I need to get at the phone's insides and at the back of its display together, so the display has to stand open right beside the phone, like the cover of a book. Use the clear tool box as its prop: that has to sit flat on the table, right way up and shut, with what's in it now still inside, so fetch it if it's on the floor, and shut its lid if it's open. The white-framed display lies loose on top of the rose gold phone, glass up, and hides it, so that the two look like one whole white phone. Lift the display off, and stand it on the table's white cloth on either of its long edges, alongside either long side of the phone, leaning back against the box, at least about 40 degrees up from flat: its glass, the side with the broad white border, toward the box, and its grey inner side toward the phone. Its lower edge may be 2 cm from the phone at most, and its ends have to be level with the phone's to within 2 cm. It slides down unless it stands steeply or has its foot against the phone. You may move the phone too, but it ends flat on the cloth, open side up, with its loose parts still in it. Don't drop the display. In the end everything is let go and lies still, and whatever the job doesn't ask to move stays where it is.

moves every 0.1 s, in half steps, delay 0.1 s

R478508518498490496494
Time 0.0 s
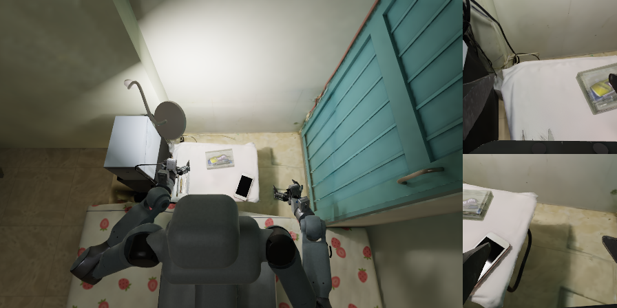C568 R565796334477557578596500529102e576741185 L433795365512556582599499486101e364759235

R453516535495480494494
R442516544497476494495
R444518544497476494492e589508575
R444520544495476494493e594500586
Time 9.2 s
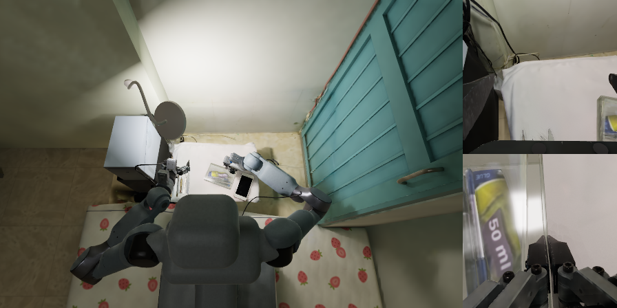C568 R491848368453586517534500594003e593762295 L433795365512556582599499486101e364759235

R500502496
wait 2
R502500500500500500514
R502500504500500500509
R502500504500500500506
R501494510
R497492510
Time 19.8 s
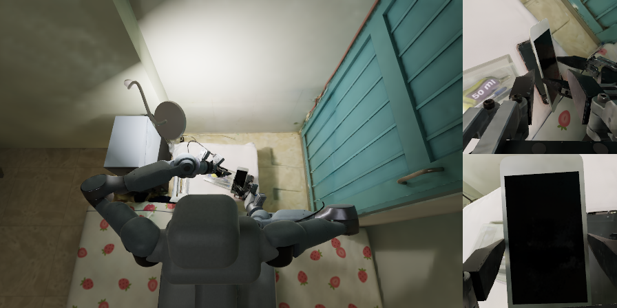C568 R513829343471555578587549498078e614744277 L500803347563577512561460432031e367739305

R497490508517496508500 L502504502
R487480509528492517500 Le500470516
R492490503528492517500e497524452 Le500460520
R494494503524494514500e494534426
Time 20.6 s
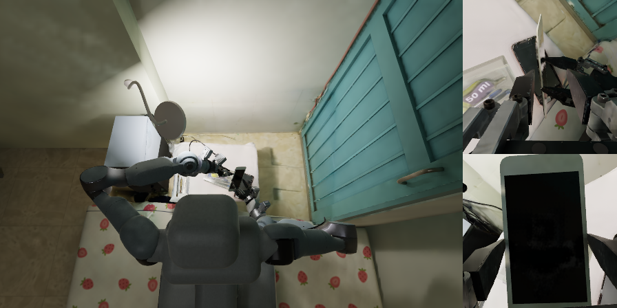C568 R509823345455524586576561522078e612752260 L501803347563577510560460431030e369730312

R503498506513500507500
R505498506506500501500 Le503468514
R503496506e497504486 Le503468514
R500496504e497504488
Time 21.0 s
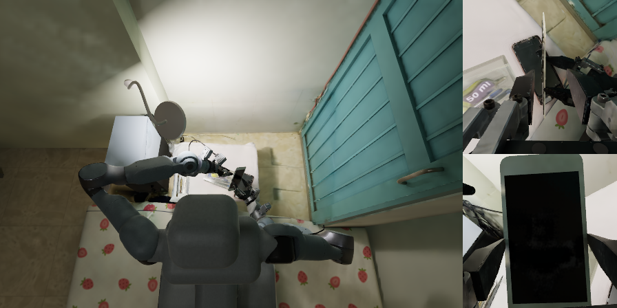C568 R509823345454516587573562528078e610756251 L501803347563577510560460431030e369726313

R500496504
R498496502
R498496504
hold
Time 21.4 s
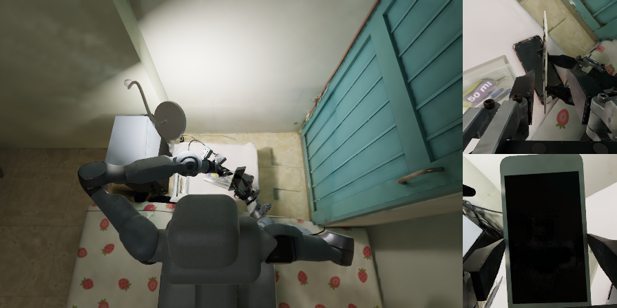C568 R509823345454516587573562528077e609756250 L501803347563577510560460431030e369724314

hold
hold
hold
hold
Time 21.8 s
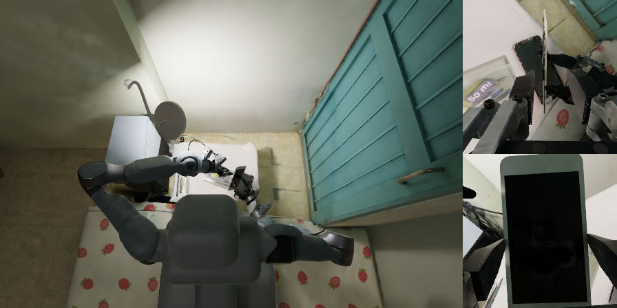C568 R509822346454515587573562528077e609756250 L501803347563577510560460431030e369724314

hold
L510514501500500500495
L518526502500500500495
L512522501
L508522503500500502495e516482520
L511522505e519476526
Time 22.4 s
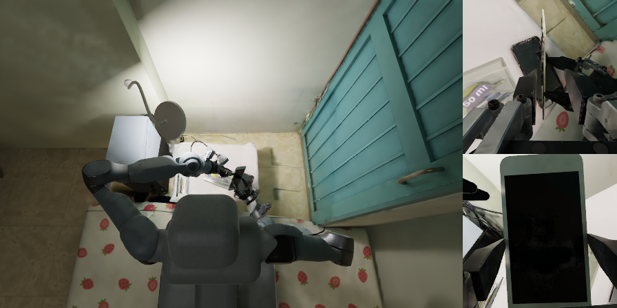C568 R509822345454515587573562528077e609756250 L504807348563577510560459431026e372725316

L510524501
L504514502
L504510502500500500495
L504512504500500500495e511486513
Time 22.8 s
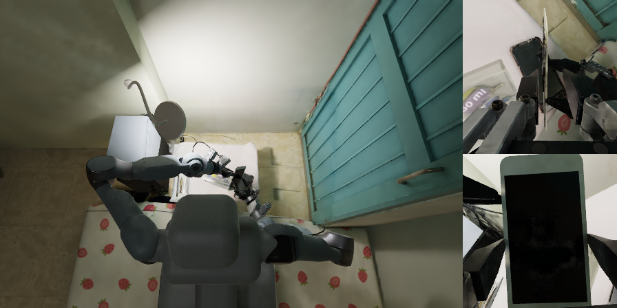C568 R509822345454515587573562528077e609756250 L506810348563577510560460431022e375723320

L506516501e516484516
L504516504
L506514501
L506510501
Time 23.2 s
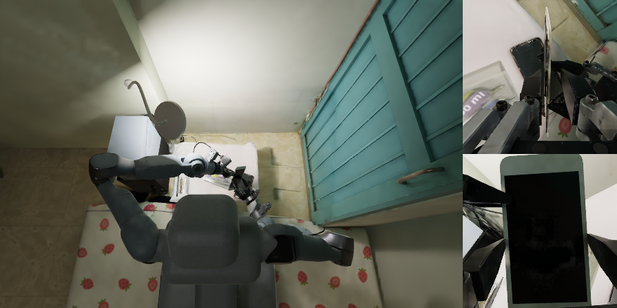C568 R509822345454515587573562528077e609756250 L507812348563577510560460431018e377721322

L502506500500500500492
L498504502500500500492e502492504
L498502500500500500489e502490504
L498502502500500500491
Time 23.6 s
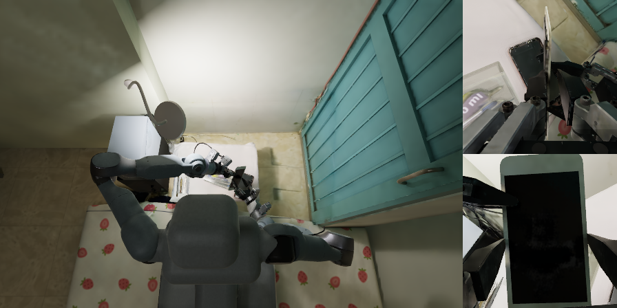C568 R509822345454515587573562528077e609756250 L508813348563577509560460431010e378721323

L500500500500500500493
hold
hold
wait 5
R500500500500500500516
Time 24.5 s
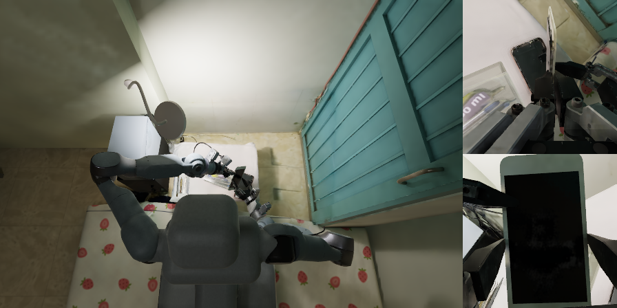C568 R509822345454515587573562528077e609756250 L508814349563577510560460431003e378721323

R500500500500500500516
R500500500500500500513
L497502506
L497502506
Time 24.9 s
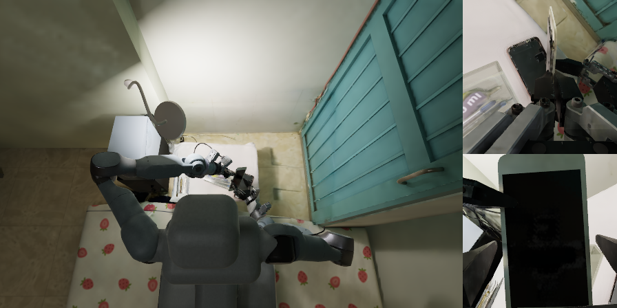C568 R509822345454515587573562528092e609756250 L508813348563577509559459431003e378721323

L496502504
L498502502
R515496472
R528492447
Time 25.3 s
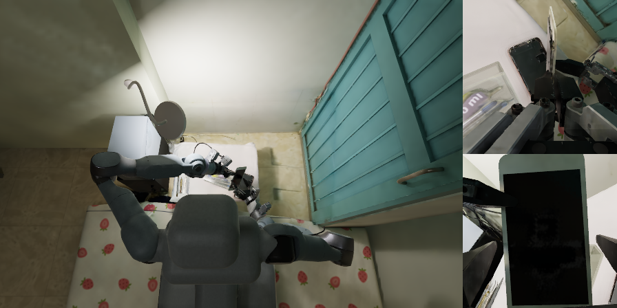C568 R510822345454515587573562528093e609756248 L508813348563577509560459431003e378721323

R530494442e507472433
R535490448e504468427 L498494500506510501497
R542486445 L500486498514520502498e507468511
R537490450 L502484496512518503498e509464513
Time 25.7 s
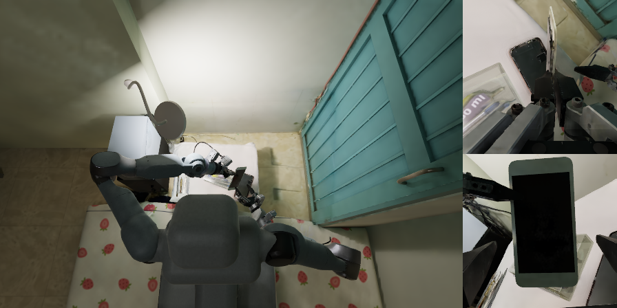C568 R516820334453515587573562528093e611750237 L508813348563577509557462427003e378719324

R544488459e504458443 L503484492513520505498
R554482464e504450441 L503484492515524504498
R555488468 L503484492514520502498
R555486470 L501486492512520503498
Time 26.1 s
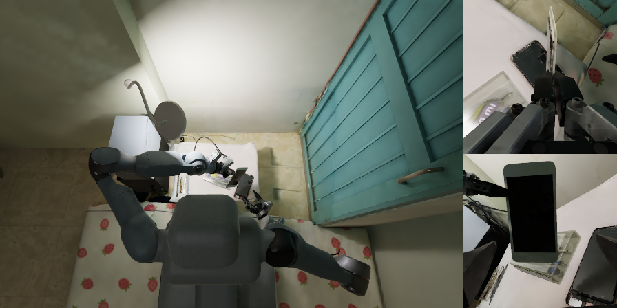C568 R524818325453515587573562528093e612741227 L508809348562578508546472416003e380713326

R559482470e504448459 L503486488514524502498e513460511
R557486472e500454460 L503488494512520503498e515458512
R533494486 L501490492515524504498
R512500497 L501490490519530504498
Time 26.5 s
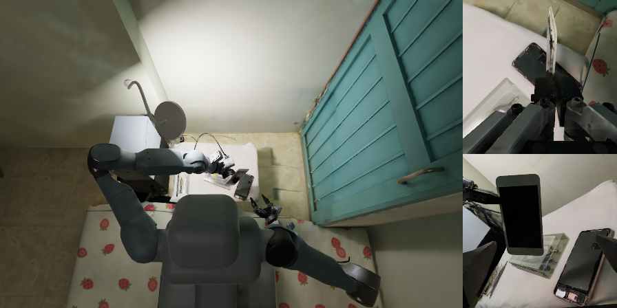C568 R534814320453515587573562528093e613733220 L509807347562578507533482407003e382707327

Re480504464 L501492490521532504498
Re473506453 L499494488521530504498
R506500499 L499498488521530504498e519464510
R504500502 L501500488519532504498e521464510
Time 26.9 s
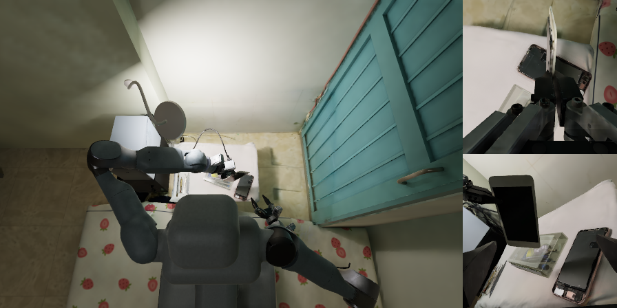C568 R535814320453515587573562528093e610733214 L509806345561579506513497401003e384702328

Re471508457 L499502488519532506498
Re460512442 L497502492521530506498
R506500499 L497502490521532504498
L497504486521532504498
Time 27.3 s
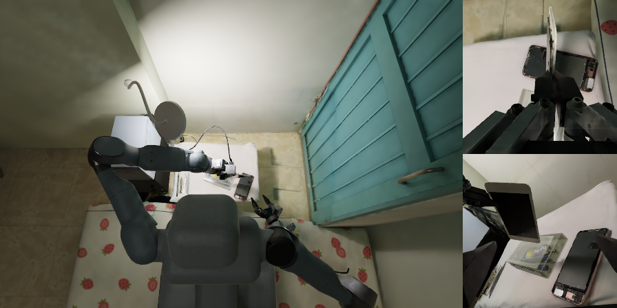C568 R535815320454515587573563528093e606734209 L508806343559580504490512401003e388696330

Re460510450 L495506488521530506498
Re449514439 L497508486519532506498
R506500499 L495508488519532504498
L493510493521530504498e510490503
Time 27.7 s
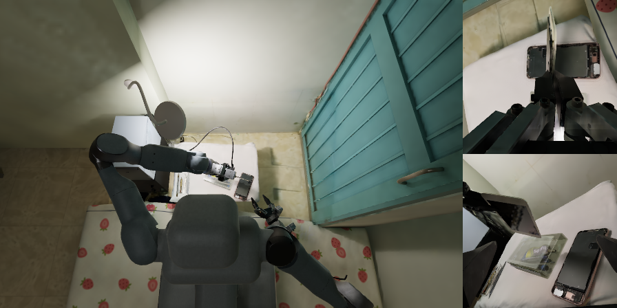C568 R535815320454515587573562528093e601735204 L508807341558582503467526409003e391692331

Re464510464 L493510491521530506498e510492503
Re457512456 L495510487519532504498
L495512488519532504498
L491514491521530506498
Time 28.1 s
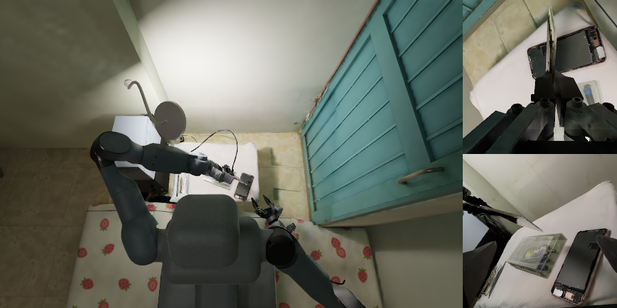C568 R535815320454515587573562528093e598737200 L507809340556583503447538424003e394690332

L491514491521530506498
Re469510473 L493514491521530504498
Re467510473 L491514493521530504498
L491516493519532506498
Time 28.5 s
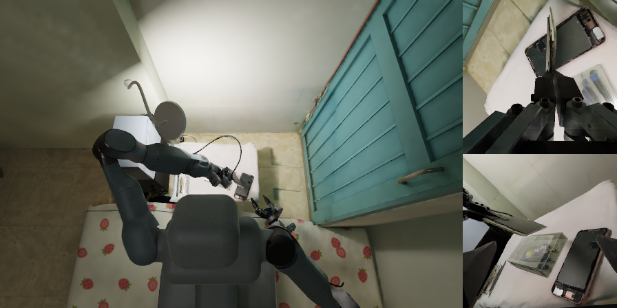C568 R535815320453515587573562528093e595737198 L505812339554584504431547444003e398686333

L491516493519532506498
L492516497521530504498e515496504
L490516497521530504498e510498503
Re480506484 L491518493519530504498
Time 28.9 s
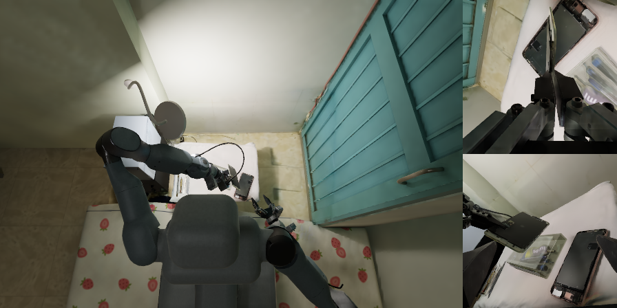C568 R535815320454515587573562528093e594738197 L503815338552585505419551469003e402684334

Re480506484 L491518493521530504498
L489516495521530504498
L487518495521530506498
L488518499521530506498e506506503
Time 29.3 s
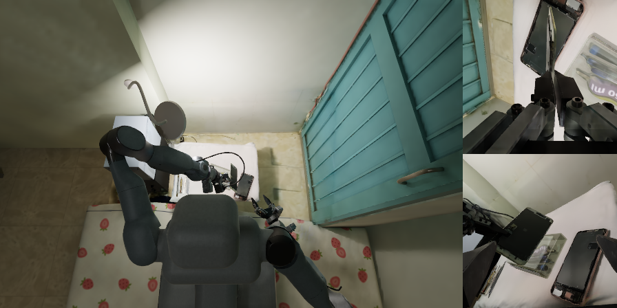C568 R535815320454515587573562528093e592738195 L501819337551586506414551496003e406683335

L490518499519530504498e500512504
L492520499519528504498
L492526499517524504498
L492530497514522502498e505524508
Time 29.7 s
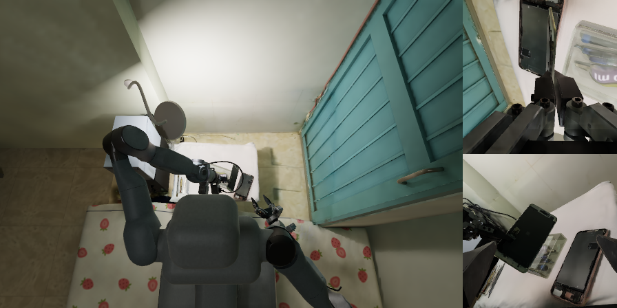C568 R535815320454515587573562528093e591738195 L499823337549587508414547521003e408684336

Re489502493 L494520499508512501498e486528503
Re489504491 L496520500
L504518502
L504520502502502500498
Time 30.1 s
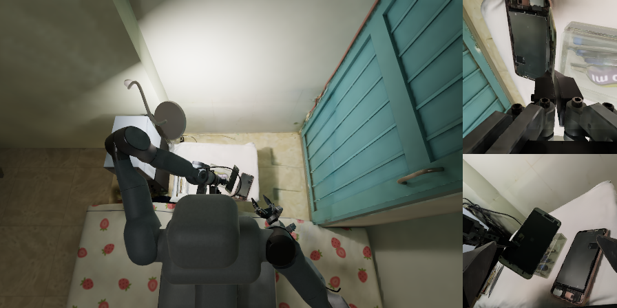C568 R535815320454515587573562528093e590739194 L498827337549587508416545530003e407688337

L502516500e486528501
L502514500e480530500
L502512500
L504512500
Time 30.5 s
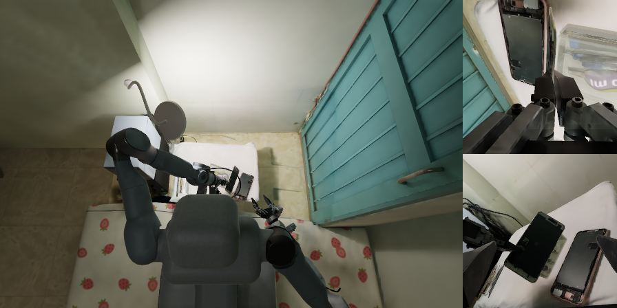C568 R535815320454515587573562528093e590739194 L498831337549587509416544532003e406693338

L502512502
L502508502
Le492510499
Le490508499
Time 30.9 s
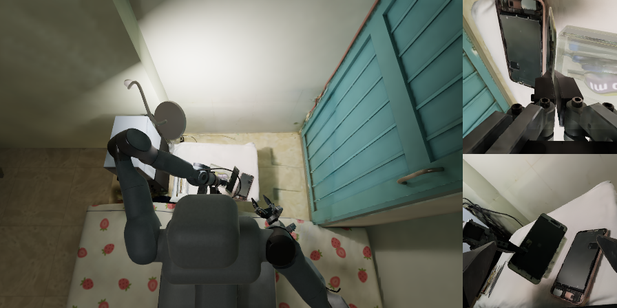C568 R535815320454515587573562528093e590739194 L498833337549587509416544532003e406695338

hold
hold
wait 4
L502508500500500500507
L504516500
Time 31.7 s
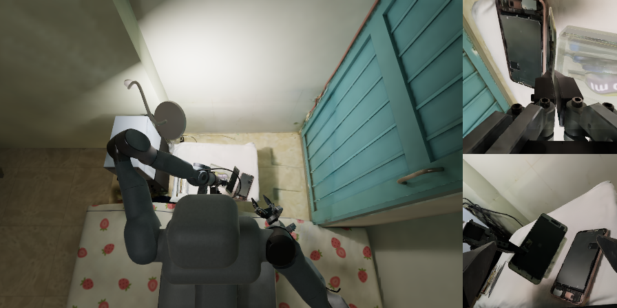C568 R535815320454515587573562528093e590739194 L498833337549587509416545531003e405696338

L504520500
L502512500
L504512498e490522499
L504514498e488528499
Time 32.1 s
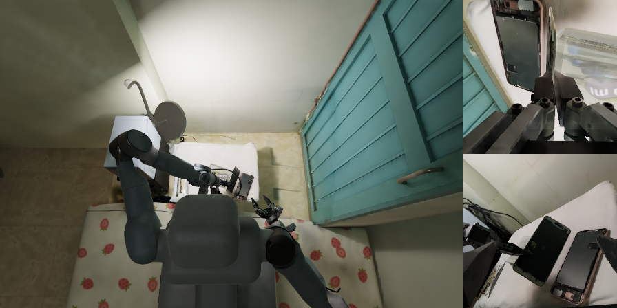C568 R535815320454515587573562528093e590739194 L499836337549587509416544531003e406699339

L504510496
L504508500
L504510500
L504508500
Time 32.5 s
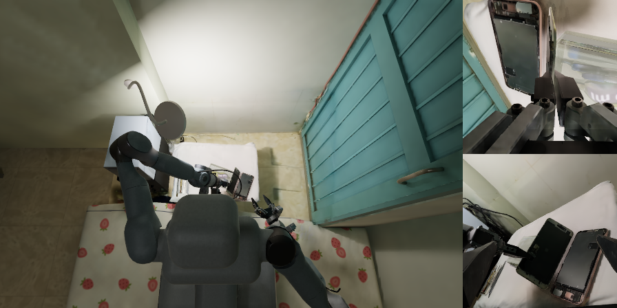C568 R535815320454515587573562528093e590739194 L499838337549587509416545531003e404702339

Le496508498
Le494506499
hold
hold
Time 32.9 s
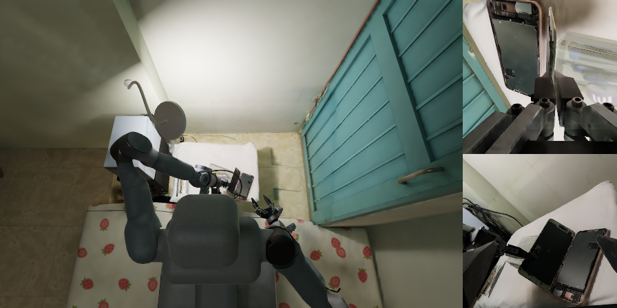C568 R535815320454515587573562528093e590739194 L500839337549587509416545531003e404703339

L500500498500500500514
L500500498500500500510
L500500500500500500507
L500500500
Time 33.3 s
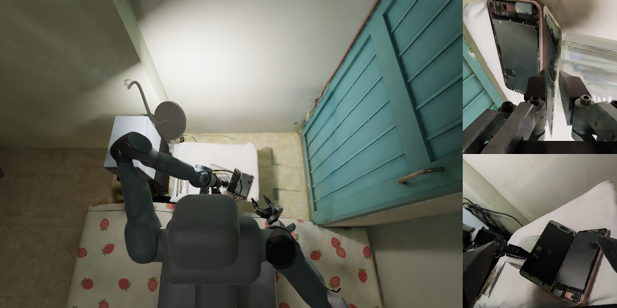C568 R535815320454515587573562528093e590739194 L500839337549587509416545531013e404703339

L500500500
L500500498
L490482503
L483462506
L479450510500500500506
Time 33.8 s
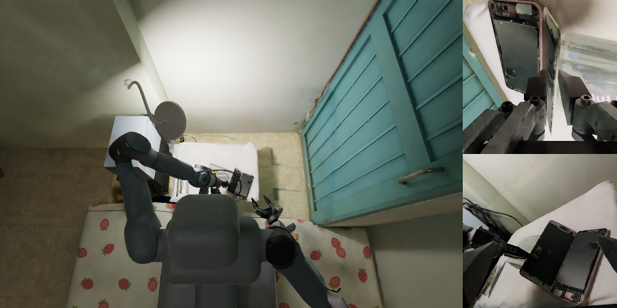C568 R535815320454515587573562528093e590739194 L499836337549587509416545531013e403702338

L479450506500500500506
L479444506500500500523
L477438507500500500520
L477436509500500500533
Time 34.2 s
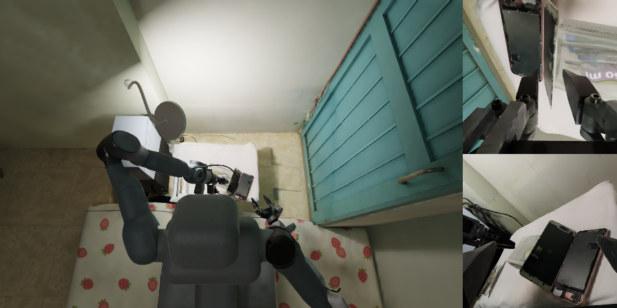C568 R535815320454515587573562528093e590739194 L494826339550586509416545531028e397693334

L479436506500500500523
L479436506502500502533
L479436506502500502522e458462462
L488462503500500500514e469482475
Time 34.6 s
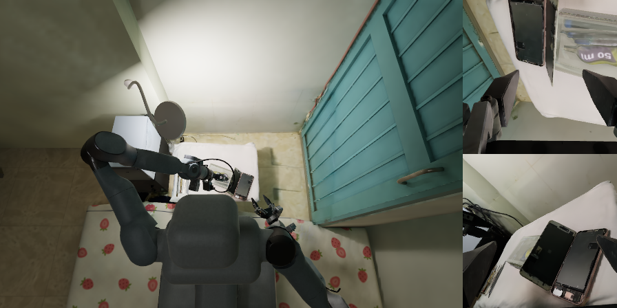C568 R535815320454515587573562528093e590739194 L490813340549587509416544531065e390683329

L498486502
hold
hold
hold
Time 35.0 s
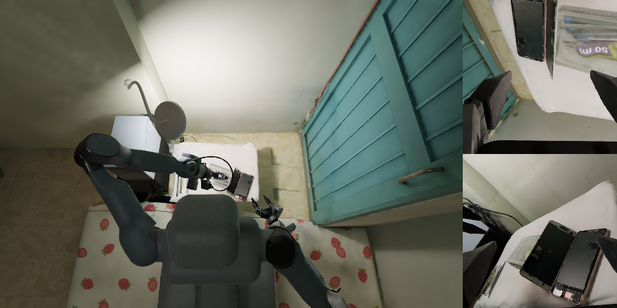C568 R535815320454515587573562528093e590739194 L489810341549587509416544531074e387681326

hold
hold
hold
hold
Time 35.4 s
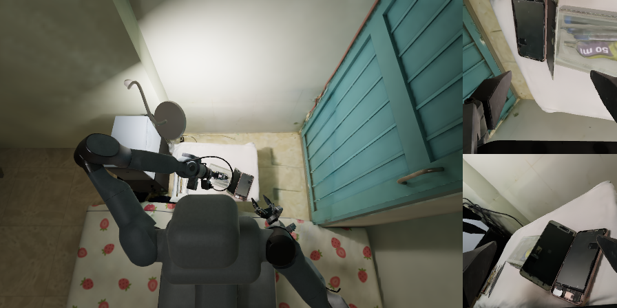C568 R535815320454515587573562528093e590739194 L489810341549587509416544531074e387681326

hold
hold
hold
hold
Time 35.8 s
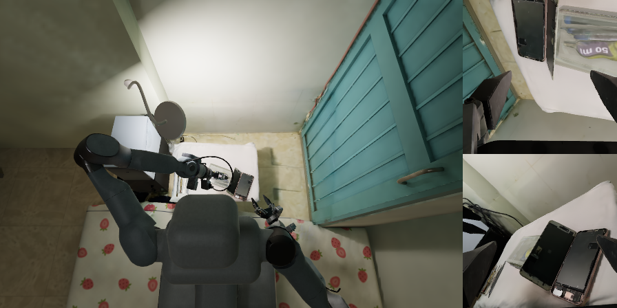C568 R535815320454515587573562528093e590739194 L489810341549587509416544531074e387681326

hold
hold
hold
hold
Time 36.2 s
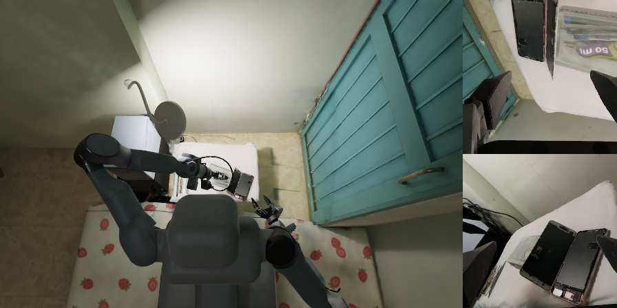C568 R535815320454515587573562528093e590739194 L489810341549587509416544531074e387681326

done
